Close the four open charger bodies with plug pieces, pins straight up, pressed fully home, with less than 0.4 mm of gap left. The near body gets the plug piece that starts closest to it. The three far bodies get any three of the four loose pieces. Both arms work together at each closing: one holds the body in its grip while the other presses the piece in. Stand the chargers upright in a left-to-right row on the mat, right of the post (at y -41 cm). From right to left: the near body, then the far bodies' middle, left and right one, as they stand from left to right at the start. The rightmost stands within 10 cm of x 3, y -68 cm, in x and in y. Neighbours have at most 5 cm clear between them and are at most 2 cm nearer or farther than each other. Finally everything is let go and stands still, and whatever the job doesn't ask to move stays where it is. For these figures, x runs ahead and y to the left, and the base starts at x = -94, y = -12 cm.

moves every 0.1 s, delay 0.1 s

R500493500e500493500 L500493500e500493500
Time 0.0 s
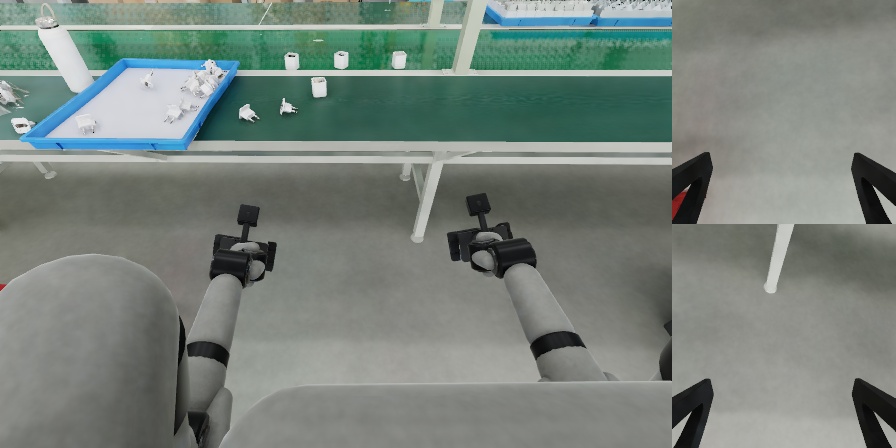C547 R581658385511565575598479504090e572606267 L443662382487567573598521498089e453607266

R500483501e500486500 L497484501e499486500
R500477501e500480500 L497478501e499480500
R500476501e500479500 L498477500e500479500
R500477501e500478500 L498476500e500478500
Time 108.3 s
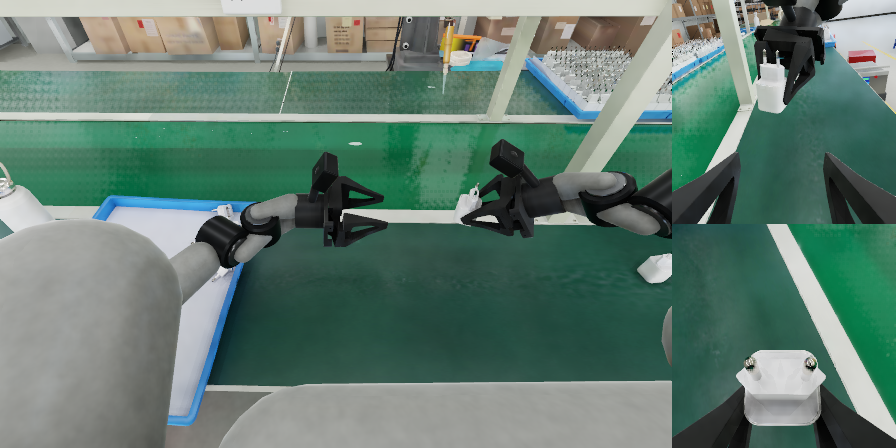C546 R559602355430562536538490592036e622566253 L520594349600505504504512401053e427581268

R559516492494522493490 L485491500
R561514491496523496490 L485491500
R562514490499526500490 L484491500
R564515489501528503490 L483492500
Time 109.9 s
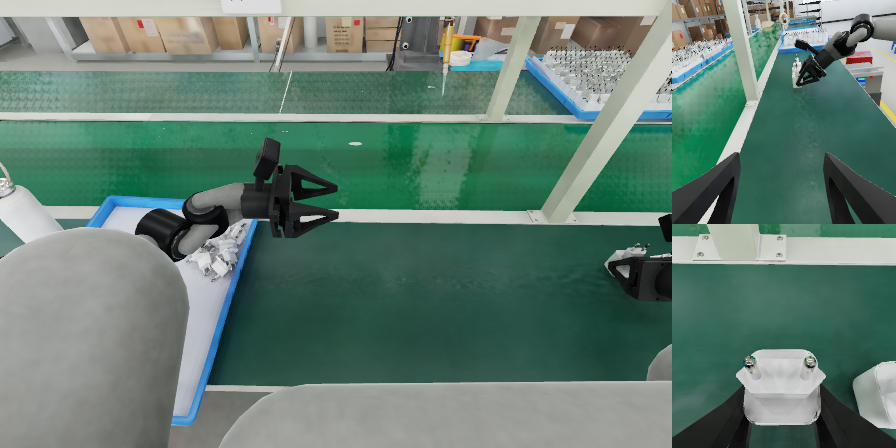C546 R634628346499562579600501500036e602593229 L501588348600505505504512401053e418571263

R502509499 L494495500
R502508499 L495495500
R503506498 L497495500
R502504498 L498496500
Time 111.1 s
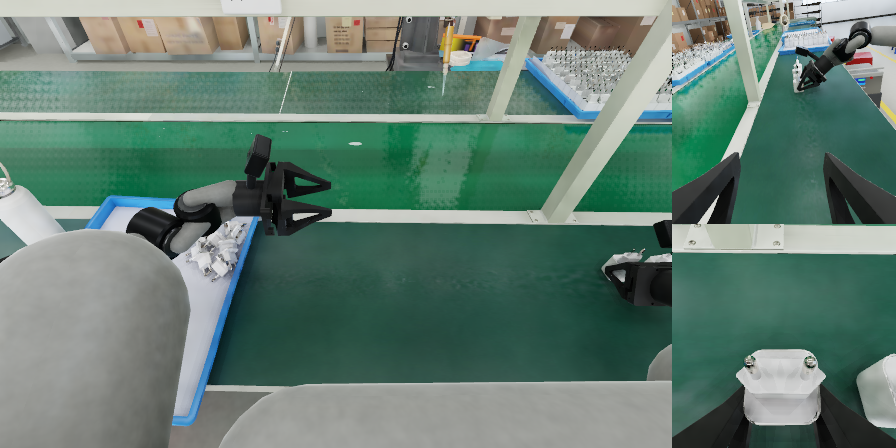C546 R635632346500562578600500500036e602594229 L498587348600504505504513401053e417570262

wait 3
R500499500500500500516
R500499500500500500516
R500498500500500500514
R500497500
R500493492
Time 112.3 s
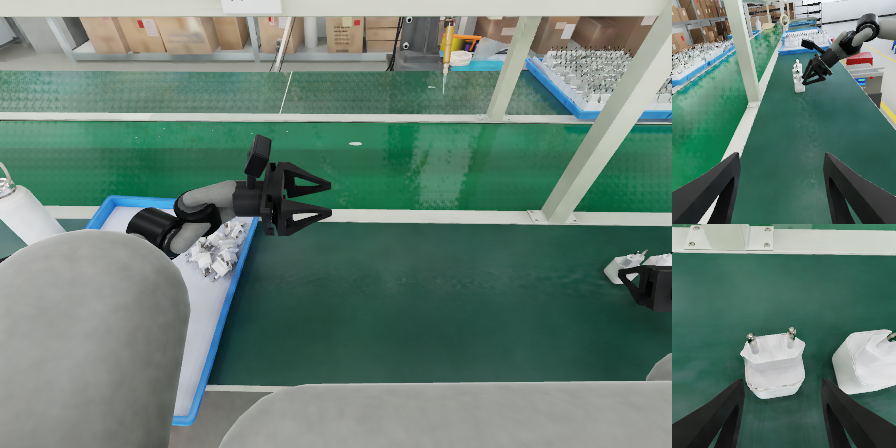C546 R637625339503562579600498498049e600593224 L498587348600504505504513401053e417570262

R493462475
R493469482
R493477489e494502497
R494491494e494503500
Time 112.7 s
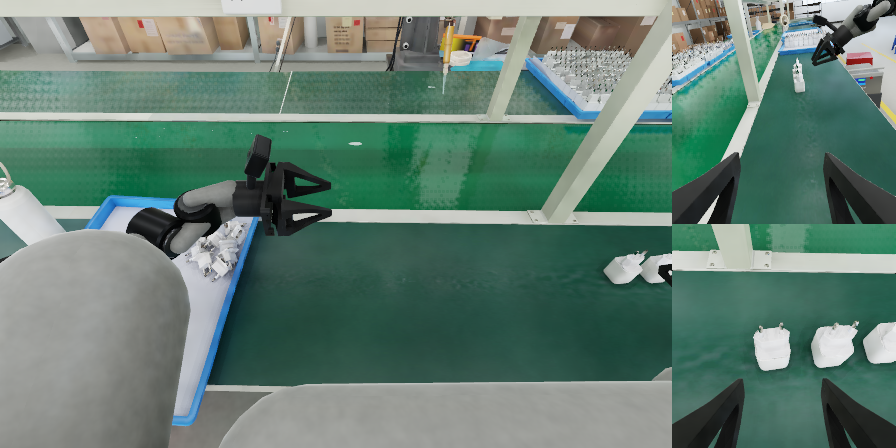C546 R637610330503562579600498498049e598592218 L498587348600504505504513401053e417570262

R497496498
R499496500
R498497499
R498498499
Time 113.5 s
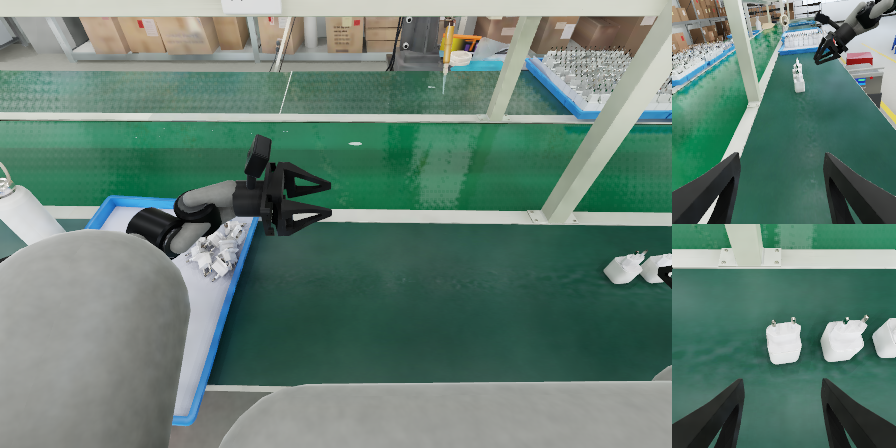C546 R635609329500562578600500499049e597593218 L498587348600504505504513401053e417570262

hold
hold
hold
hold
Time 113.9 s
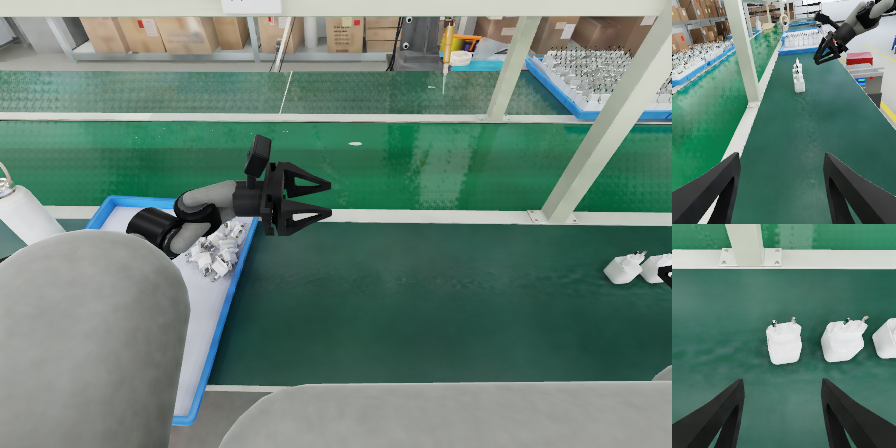C546 R635609329500562578600500499049e597593218 L498587348600504505504513401053e417570262

hold
hold
hold
hold
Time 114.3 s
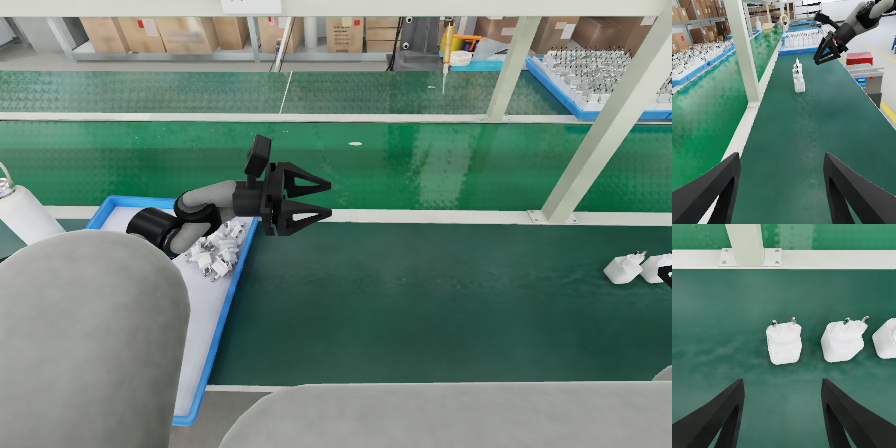C546 R635609329500562578600500499049e597593218 L498587348600504505504513401053e417570262

hold
hold
hold
hold
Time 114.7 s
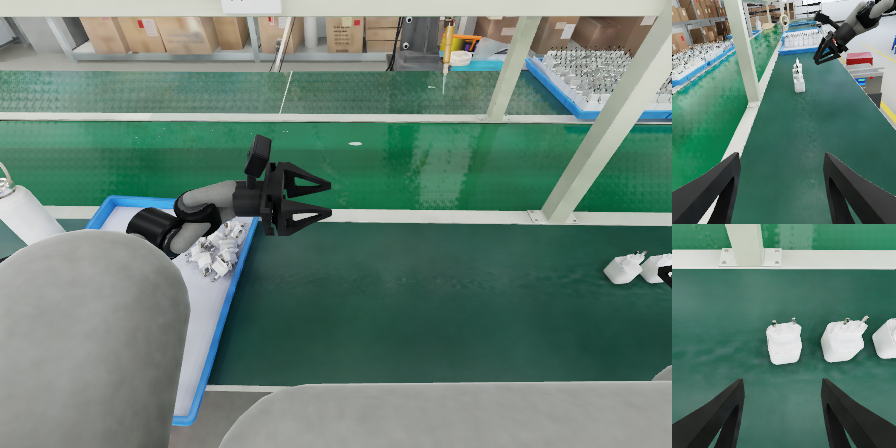C546 R635609329500562578600500499049e597593218 L498587348600504505504513401053e417570262

done
